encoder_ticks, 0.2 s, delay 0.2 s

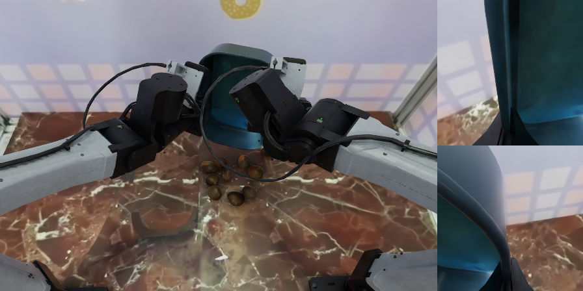R joints 48 78 68 -39 46 40, 318 -142 248, 84 -16 -52, -18 -98 0, 3. L joints -45 89 60 3 -16 -8, 366 10 212, 81 -42 -42, -45 -89 1, 3. Camera -81 -6 709, 55 -3 -83, -4 -100 1
2589,2931,2819,1600,2576,2504,3,1534,3064,2732,2085,1864,1952,3

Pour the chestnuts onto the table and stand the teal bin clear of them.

2485,3109,3110,1368,2359,2541,0,1612,3152,2979,1751,1986,1941,0
